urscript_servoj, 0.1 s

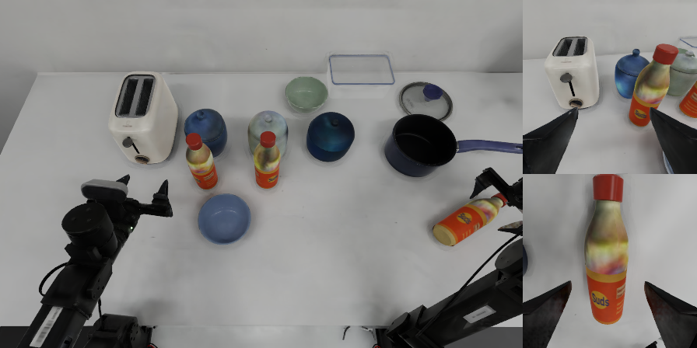R joints -43 112 101 -80 -5 17, 279 -543 88, -1 9 -100, -87 -49 -4, 87. L joints -5 45 30 -5 2 1, 314 261 181, 92 -13 -38, -14 -99 0, 87. Camera 49 1 758, 44 1 -90, 0 -100 -1
servoj([-0.7495, 1.9602, 1.7681, -1.3940, -0.0864, 0.3033]) # right
rq_move(2) # right
servoj([-0.0831, 0.7828, 0.5156, -0.0828, 0.0365, 0.0142]) # left
rq_move(2) # left

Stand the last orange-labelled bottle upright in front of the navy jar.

servoj([-0.7410, 1.9538, 1.6300, -1.2370, -0.0844, 0.3182]) # right
rq_move(0) # right
rq_move(0) # left
